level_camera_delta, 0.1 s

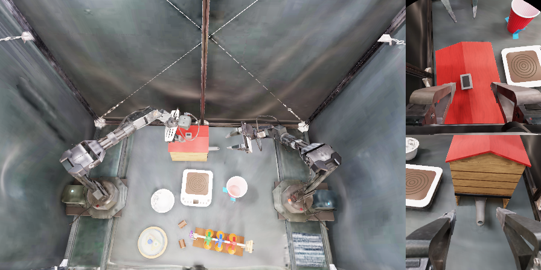R 150 1089 484, -91 41 -8, -9 0 100, 50. L -66 1015 488, 56 83 -6, -16 5 -99, 56. Camera 1233, 2 90 43, 100 -2 0

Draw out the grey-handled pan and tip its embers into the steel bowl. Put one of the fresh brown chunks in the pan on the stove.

R497536503499505500501 L500491483505514500501
